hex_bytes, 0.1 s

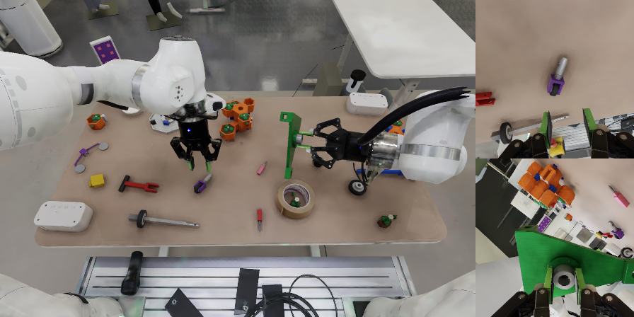R 170 548 431, -91 22 36, -15 62 -77, 30. L -120 612 388, 2 95 -30, 99 -6 -12, 45. Camera 721, -2 83 56, 100 2 0

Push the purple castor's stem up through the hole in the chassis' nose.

800800800800800800FFF7B27D78548528FE9247C1
